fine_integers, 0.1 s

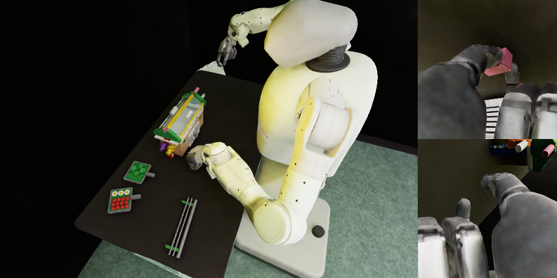R 452 -393 199, -15 77 -62, -51 48 71, 27, tips -32 -79 199, -28 -110 198, -15 -76 100, 4 -80 92, 22 -87 79. L 384 151 16, 4 -17 -98, 100 -2 5, 12, tips -30 94 190, -30 113 190, -12 79 98, 5 80 91, 24 86 80. Camera 148 690 863, 22 -61 -76, -94 -34 0
45249,-39278,19858,-8289,26096,13164,2659,-3176,-7877,19902,-2762,-10961,19821,-1545,-7576,9965,375,-8020,9224,2212,-8711,7924,38404,15059,1591,21345,20864,-1372,1167,-2952,9380,19008,-2975,11285,19010,-1219,7917,9769,534,8018,9128,2448,8572,8046

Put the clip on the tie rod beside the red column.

45253,-39268,19865,-8297,26088,13172,2887,-3145,-7955,19869,-2732,-10874,19785,-1544,-7573,9967,374,-8021,9224,2201,-8725,7913,38397,15062,3123,21323,20888,-1384,0,-2952,9380,19008,-2975,11285,19010,-1225,7925,9758,527,8030,9114,2447,8573,8045
